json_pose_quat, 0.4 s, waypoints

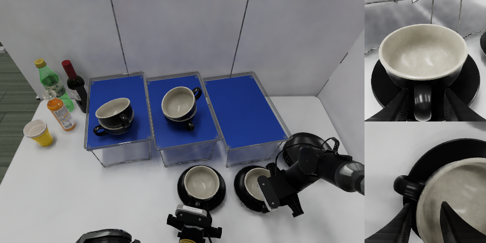R 239 -243 66, -2 19 -98, 96 29 4, 29. L 221 -35 48, 88 -21 -43, -24 -97 -2, 36. Camera 1 8 732, 61 0 -79, 0 -100 0
{"right": {"position": [0.239, -0.243, 0.066], "rotation": [0.064, -0.590, -0.801, -0.073], "gripper": 0.029}, "left": {"position": [0.221, -0.035, 0.048], "rotation": [0.059, 0.837, -0.108, 0.533], "gripper": 0.036}}

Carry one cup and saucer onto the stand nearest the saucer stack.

{"right": {"position": [0.239, -0.248, 0.101], "rotation": [0.065, -0.590, -0.802, -0.072]}, "left": {"position": [0.195, -0.029, 0.067], "rotation": [0.057, 0.840, -0.107, 0.529]}}
